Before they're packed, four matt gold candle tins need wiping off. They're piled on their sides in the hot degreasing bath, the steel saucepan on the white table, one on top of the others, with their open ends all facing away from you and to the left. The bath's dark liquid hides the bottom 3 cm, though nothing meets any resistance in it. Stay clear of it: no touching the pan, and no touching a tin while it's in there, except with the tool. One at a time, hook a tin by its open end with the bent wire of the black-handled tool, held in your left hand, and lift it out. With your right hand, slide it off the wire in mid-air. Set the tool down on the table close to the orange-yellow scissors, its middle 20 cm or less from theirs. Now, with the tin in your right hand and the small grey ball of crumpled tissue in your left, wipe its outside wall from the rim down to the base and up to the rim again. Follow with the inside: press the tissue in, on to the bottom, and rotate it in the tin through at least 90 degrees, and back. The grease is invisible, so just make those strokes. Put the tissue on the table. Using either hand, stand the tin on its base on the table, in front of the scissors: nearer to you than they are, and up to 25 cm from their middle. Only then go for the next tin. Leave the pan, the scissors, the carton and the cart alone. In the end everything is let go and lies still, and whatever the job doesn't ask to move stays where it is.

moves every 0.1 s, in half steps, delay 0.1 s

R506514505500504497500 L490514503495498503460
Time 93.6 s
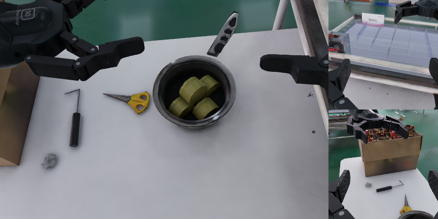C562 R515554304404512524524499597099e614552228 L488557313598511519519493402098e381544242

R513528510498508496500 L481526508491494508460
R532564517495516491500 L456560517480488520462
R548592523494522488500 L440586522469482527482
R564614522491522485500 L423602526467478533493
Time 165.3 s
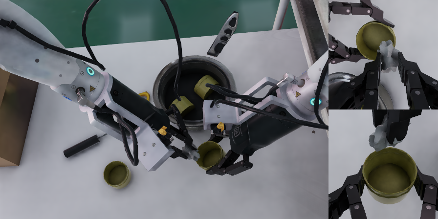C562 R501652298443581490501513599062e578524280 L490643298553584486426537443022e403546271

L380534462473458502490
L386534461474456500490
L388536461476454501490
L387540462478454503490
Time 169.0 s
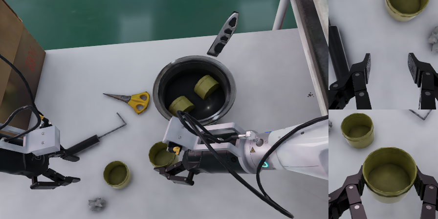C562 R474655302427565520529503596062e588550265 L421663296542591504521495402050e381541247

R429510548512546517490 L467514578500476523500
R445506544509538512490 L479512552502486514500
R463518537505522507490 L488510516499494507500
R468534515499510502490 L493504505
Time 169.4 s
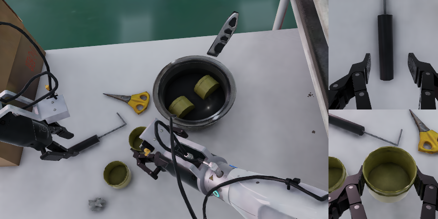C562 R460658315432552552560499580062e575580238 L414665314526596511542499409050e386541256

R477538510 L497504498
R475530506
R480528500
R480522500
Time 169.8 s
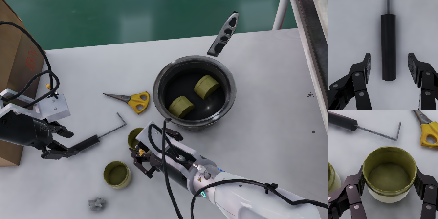C562 R458667317435553554563499578062e565585233 L414666314525596511542499409050e386541256

R483508499
R487498497
R490494497
R494496498
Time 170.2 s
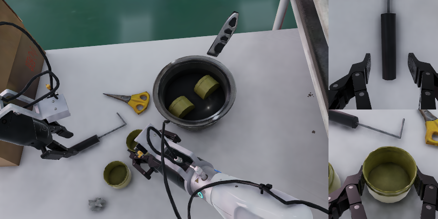C562 R456669317434553554563499578062e562586232 L414666314525596511542499409050e386541256

R494496498
R494496498
R494498498
R496498499
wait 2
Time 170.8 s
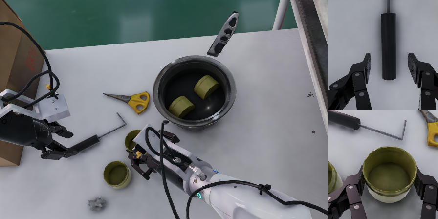C562 R455669317434553554563500578062e562586232 L414666314524596511542499409050e386541256

hold
R500502500500500500514 L498510499500500500494
R500504500500500500513 L498520499500500500494
R500502500500500500510 L500530497500498500489
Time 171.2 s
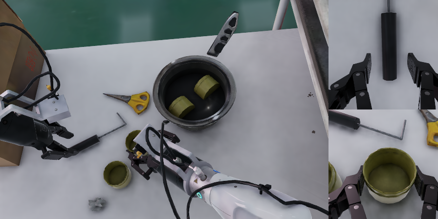C562 R456669317434553553563500578063e561586232 L414667314524596511542499409049e387541256

L503532500500498500489
R502486497 L503526500500500500489
R507470495 L503520502501500498489
R518448496503500502500 L502510504501498498489
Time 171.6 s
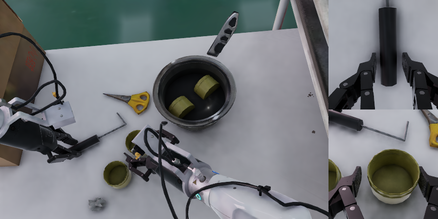C562 R455667316433552553562500578073e564585232 L413673314524597510542500409033e389545257

R528438494 L502502501498498499489
R533422477505490509500 L502498501500500500489
R536408470510480516500 L503498500500500500489
R572416486510480513500 L500484500500500500489
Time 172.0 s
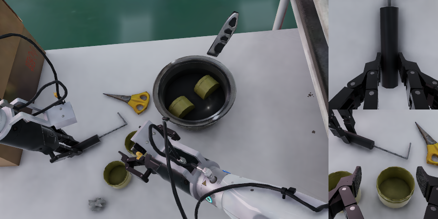C562 R457651312427546551558501582073e576581234 L414674314524596511542499409022e389545257

R591416500507482513500 L494468501500498500494
R616426517505488509500 L506448525510510500494
R626436517505494507500 L512438543517520501494
R633446515 L528428575532532502504
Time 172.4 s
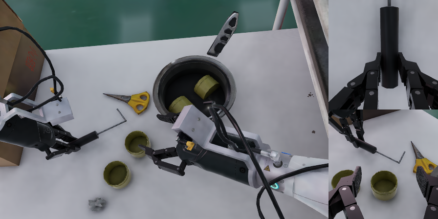C562 R474634311417536544547502588073e595571232 L415667316525596513538502408022e386542255

R633450512503502500500 L536420600543542503500
R633450512503504500500 L546420607548546507500
R634450511502504501500 L548424604548544510500
R635454509502506501500e548448459 L558428601551546512500
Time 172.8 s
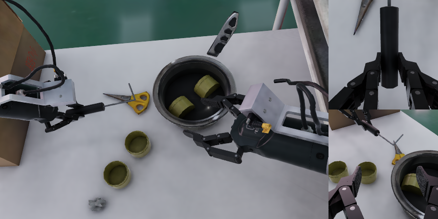C562 R499623312417534544548501588073e609559227 L423652335528590533508532405022e383539252

R634452511503508500500e541450458 L561430601552546515500
R631456501500506497500 L569434597552546518500
R631456501500508497500 L578434599555546520500
R626452507501508496500 L588436589557546524500
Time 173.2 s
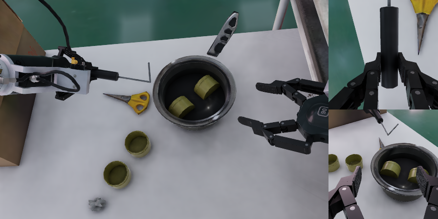C562 R524614313419533548551501586073e617549220 L435639356532578554472562427022e383541250

R617456503500508497500 L588436582559546526500
R585464505501506498500 L592434564559546528500
R556476506501504498500 L587436551559542528500
R523486503 L590432528561544533500
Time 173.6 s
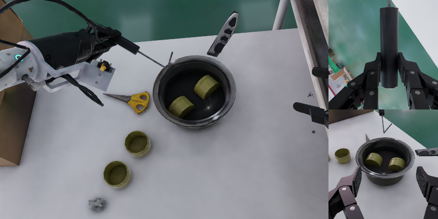C562 R544607314422534552555500584073e621541217 L453626372539558571440575472022e386547250

R512492504 L588432511559542531500
R503496502 L584438490557542534500
R503496502 L583440479557542537500
R503496502 L580460466555540540500
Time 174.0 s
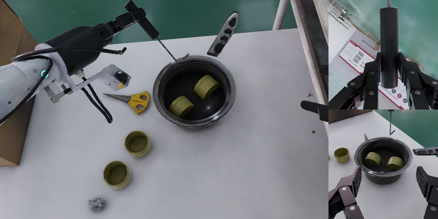C562 R546606314422535552555500583073e622540216 L468614374549539578423561518022e388552249

R503496502 L579470458555538543500
R503496502 L570490456549532541500
L564498461546528539500
L545504472532520527500
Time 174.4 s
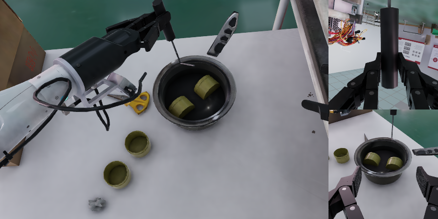C562 R546605314422535552555499583073e622539216 L485608365561526575421515559022e391558245

L529502482519512515500
L512498491509506507500
L505498497
L502494501
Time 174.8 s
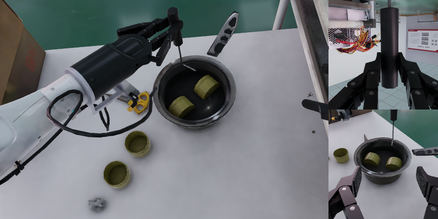C562 R546605314422534552555499583073e622539216 L490609362564524573425499566022e393560244

L502494501
L500494503
L500496503
hold
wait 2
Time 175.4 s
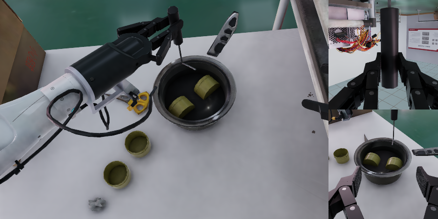C562 R546605314422534552555499583073e622539216 L490609362564524573425499566022e393560245

hold
R500500500500500500526 L500514503498500499490
R500500500500500500526 L501530506
R500500500500500500518 L502554504
L505568504
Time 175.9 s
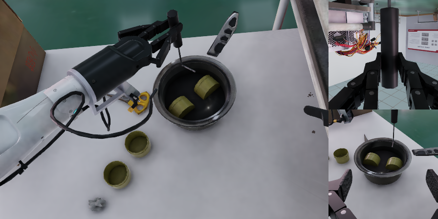C562 R546605314422534552555499583097e622539216 L489613363564524573425499566022e395562246

L507572501499502502490
L512562497
L526532493500508500490
L541514486499512502490
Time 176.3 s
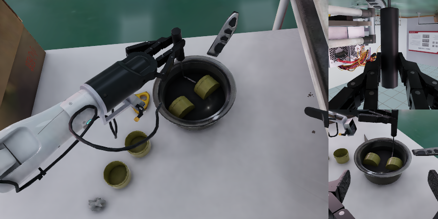C562 R546605314422534552555499583099e622539216 L490627362565525572426499567022e402566249

L545496487499516502490
L545496485498516503490e504474541
L533484487500512503490e491470534
L522470492498508499490
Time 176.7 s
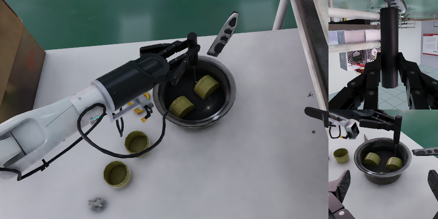C562 R546605314422534552555499583099e622539216 L498628360571527565433498574022e404564255

L507462498
L500454500
L491440495503500500490
L485426493507502498490
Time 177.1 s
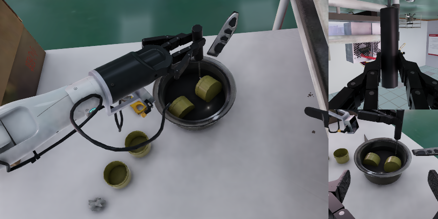C562 R546605314422534552555499583099e622539216 L502619358574527562436499577022e399557257

L480418490508502496490
L478416486508504496490
L475422493507500495490
L469434501504498495490
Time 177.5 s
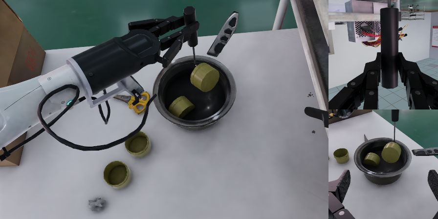C562 R546605314422534552555499583099e622539216 L498603355576522561438497578022e391550254

L451464533495486496490
L434486565490476500490
L419506584483470502490
L412514593480466502490
